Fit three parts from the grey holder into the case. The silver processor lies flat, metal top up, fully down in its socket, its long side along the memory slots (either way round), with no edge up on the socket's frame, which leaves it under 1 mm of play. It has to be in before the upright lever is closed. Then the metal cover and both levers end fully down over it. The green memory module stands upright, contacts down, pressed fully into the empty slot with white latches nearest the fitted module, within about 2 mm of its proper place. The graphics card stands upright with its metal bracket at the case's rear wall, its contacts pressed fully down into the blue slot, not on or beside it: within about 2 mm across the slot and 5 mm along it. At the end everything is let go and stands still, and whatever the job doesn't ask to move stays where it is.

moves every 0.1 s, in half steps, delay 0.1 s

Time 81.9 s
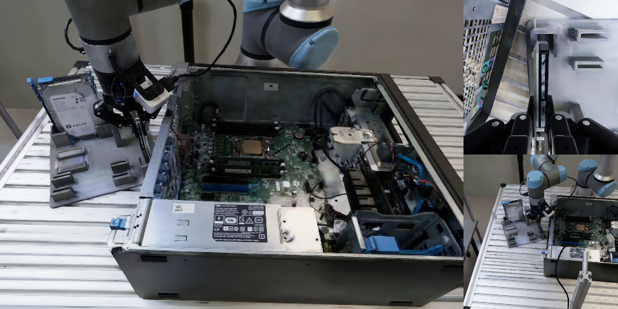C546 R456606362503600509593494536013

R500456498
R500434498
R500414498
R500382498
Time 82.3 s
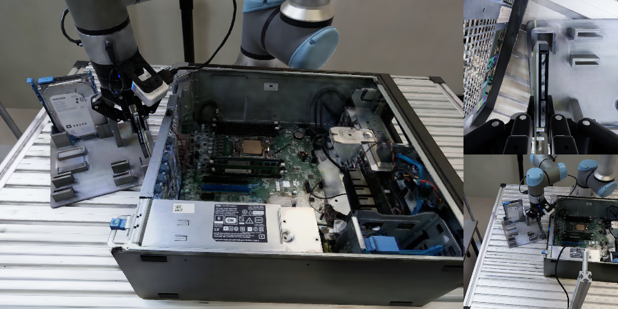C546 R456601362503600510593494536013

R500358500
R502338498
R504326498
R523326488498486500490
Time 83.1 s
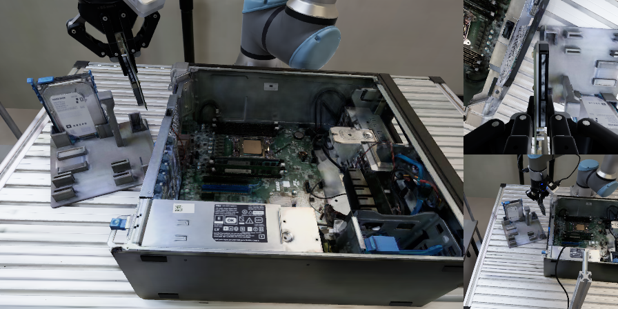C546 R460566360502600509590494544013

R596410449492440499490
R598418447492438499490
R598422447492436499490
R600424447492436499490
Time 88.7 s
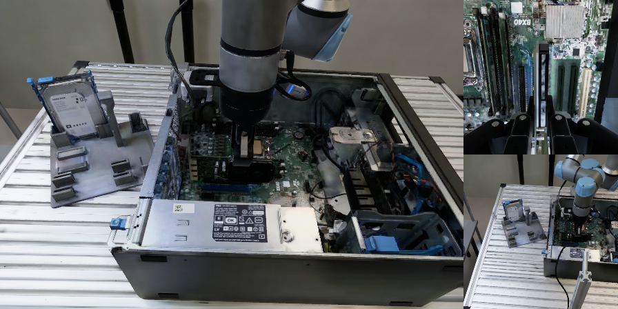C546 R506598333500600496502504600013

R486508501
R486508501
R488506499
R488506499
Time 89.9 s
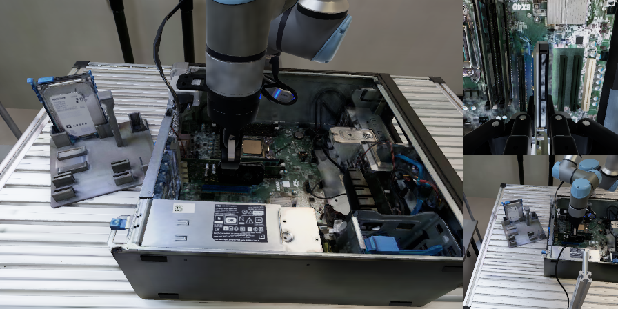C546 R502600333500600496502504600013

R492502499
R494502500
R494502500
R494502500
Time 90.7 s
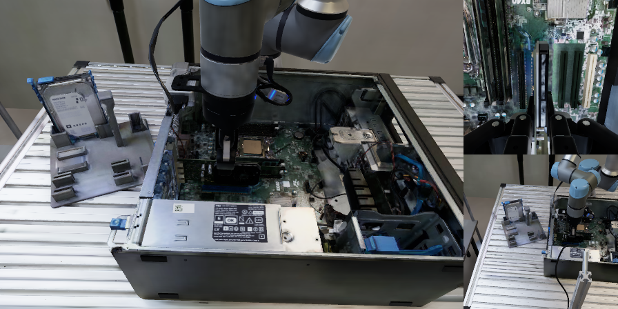C546 R500601333500600496502504600013

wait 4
R500502500
R500504500
R500504500
R500504500
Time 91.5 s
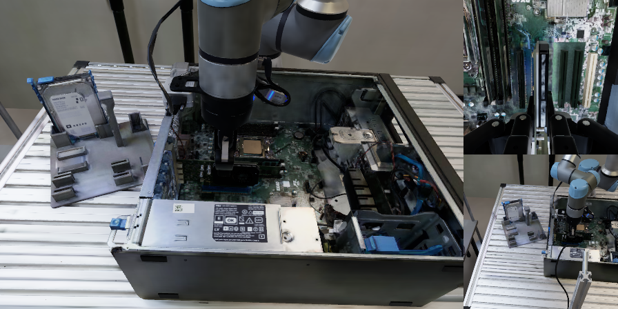C546 R500601333500600496502504600013

R500504500
R500506500
R500506500
R500506500
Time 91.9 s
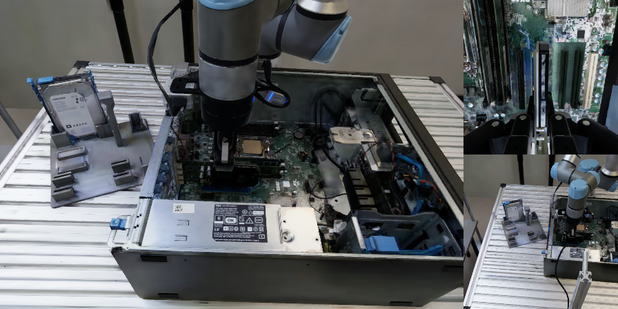C546 R500602333500600496502504600013

R500504500
R500504500
R500504500
R500504500
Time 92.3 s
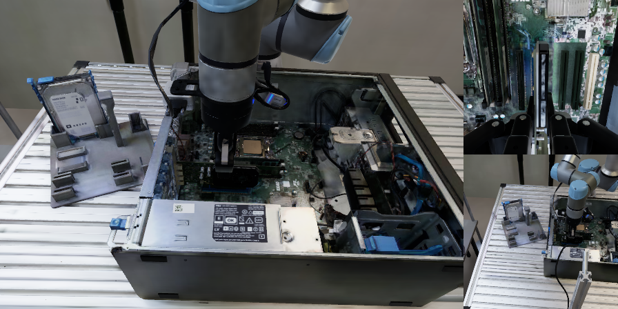C546 R500602333500600496502504600013

R500506500
R500506500
R500500500
hold
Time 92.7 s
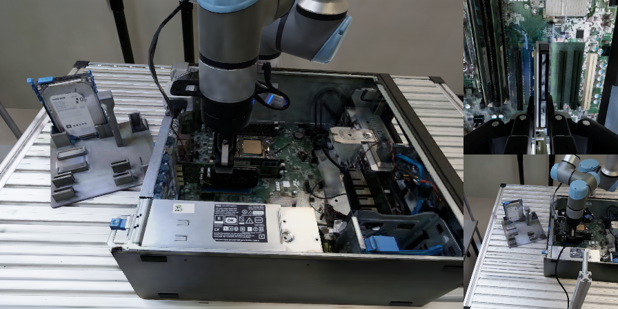C546 R500603333500600496502505600014

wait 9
R500494504
R501488508
R501488508
R502488504
R500490502
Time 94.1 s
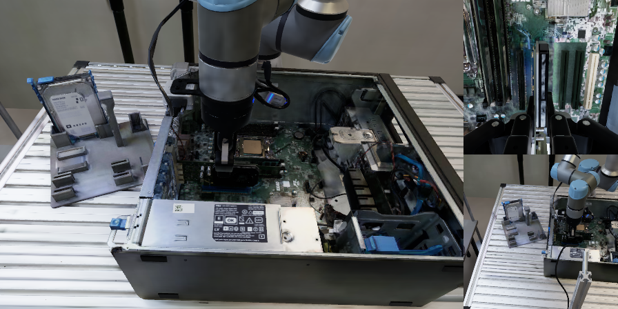C546 R500602334500600496502504600014

R500494502
R500496500
R500496500
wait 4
R500502500
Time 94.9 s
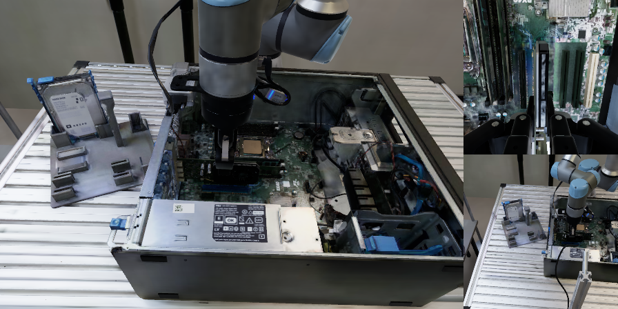C546 R500601334500600496502504600014

R500504500
R500506500
R500508500
R500510500
R500510502
R500510502
R500510502
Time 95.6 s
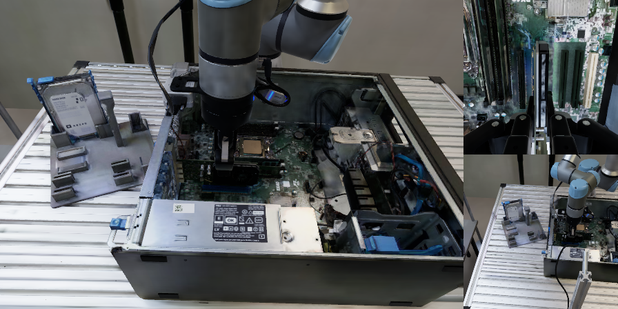C546 R500602334500600496502504600014

R500510502
R500510502
R500510502
R500510502
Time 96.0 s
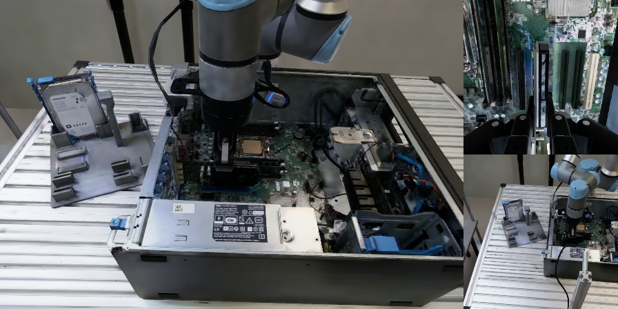C546 R500602334500600496502504600014

R500508502
R500508502
R500508502
R500508502
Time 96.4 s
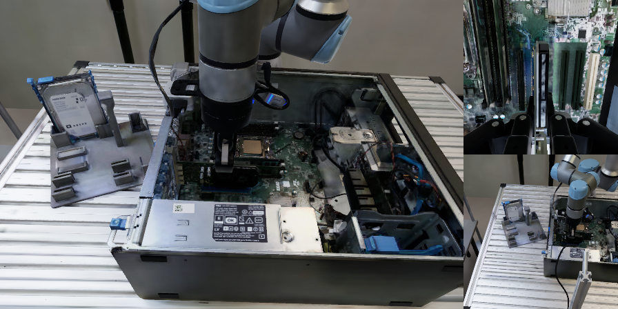C546 R500603333500600496502504600014

R500508504
R500508504
R500508504
R502508504
R502508504
R502506504
R500506504
R500506504
R500506504
R502506504
R502506504
R502506504
R502506504
R502508504
R502508504
R502508504
R502508504
R502508504
R502508502
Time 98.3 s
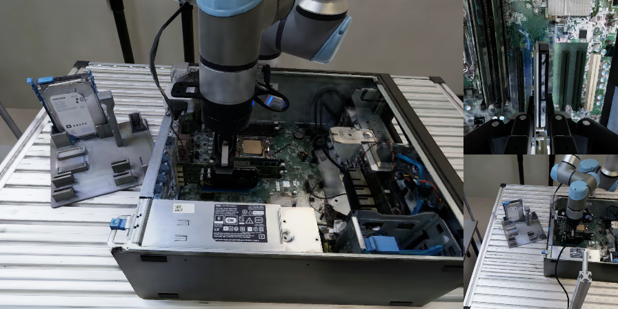C546 R500604333500600496502504600014

R502506502
R502506500
R502504500
R502504502
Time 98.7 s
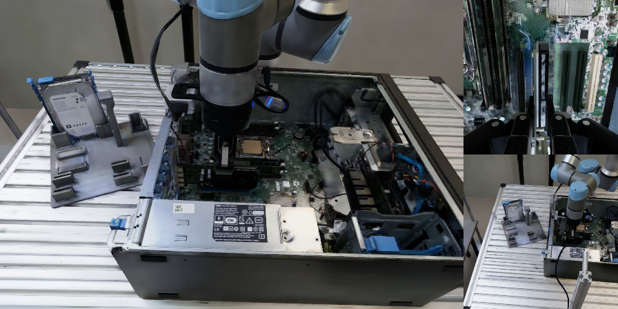C546 R500604334499600496502504600014

R502504502
R502504502
R502504502
R502504502
R504504504
R500500500
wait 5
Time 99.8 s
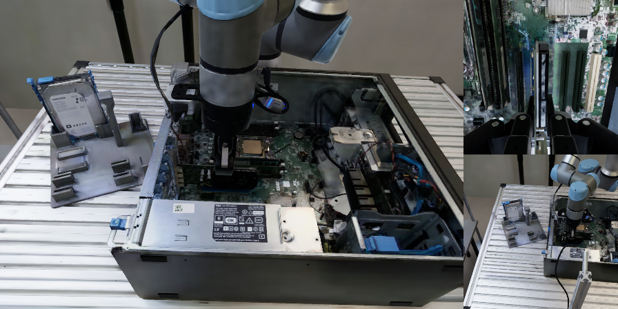C546 R500604333499600496502504600014

R500500500500500500514
R500500500500500500514
R500500500500500500514
R500500500500500500514
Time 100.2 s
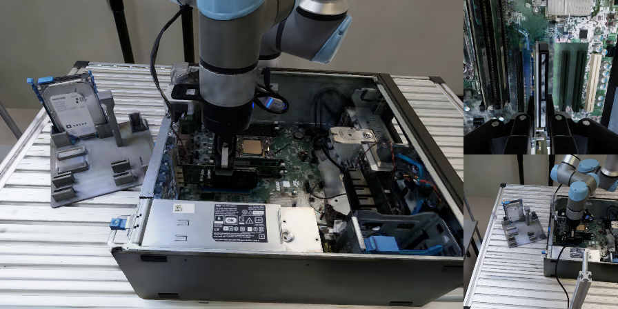C546 R500604333499600496502504600014

R500500500500500500513
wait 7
R500494500
R500488500
R502446500
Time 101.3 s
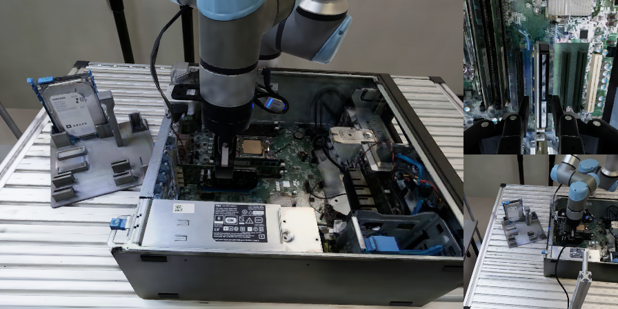C546 R500604333499600496502504600027

R502404500
R514370501
R526348500
R538338501500500500509
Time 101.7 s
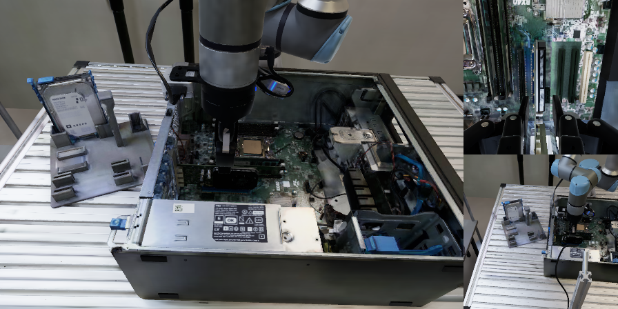C546 R500595333499600496502504600027

R548334501500500500509
R552332502500500500513
R556332504500500500513
R542372503500500500508
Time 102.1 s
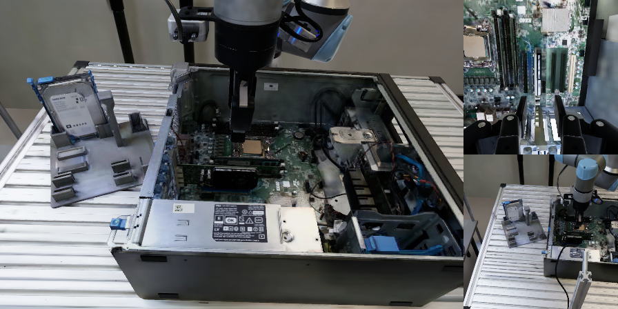C546 R505575333500600496502504600034

R530412504
R516450503
R508474503
R504488500
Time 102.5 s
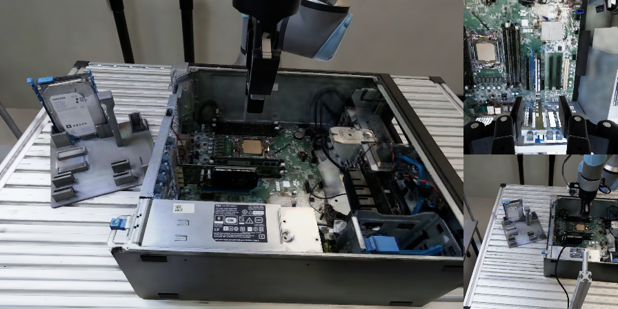C546 R510563333500600496502504600040

R502494500
hold
hold
hold
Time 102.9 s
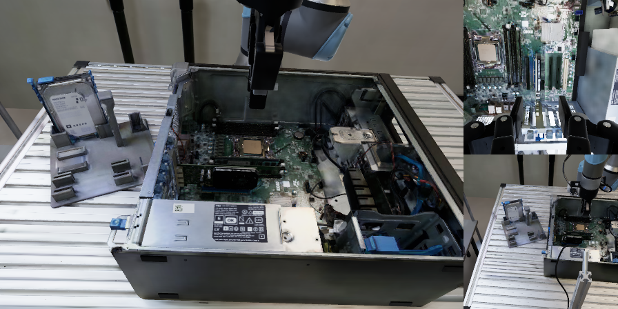C546 R510562333500600496502504600040

hold
hold
hold
hold
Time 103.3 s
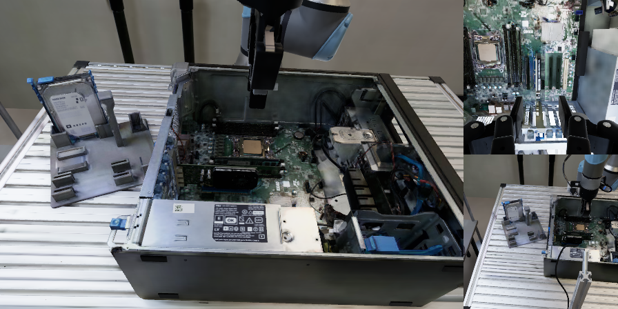C546 R510562333499600496502504600040

hold
hold
hold
hold
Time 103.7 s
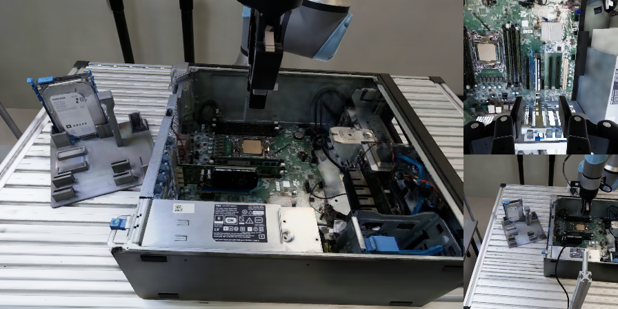C546 R510562333499600496502504600040

hold
hold
hold
hold
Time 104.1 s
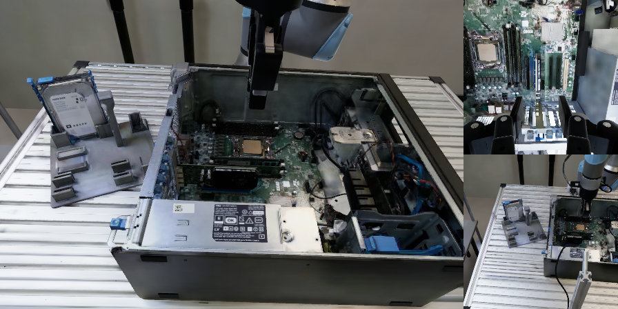C546 R510562333499600496502504600040

done
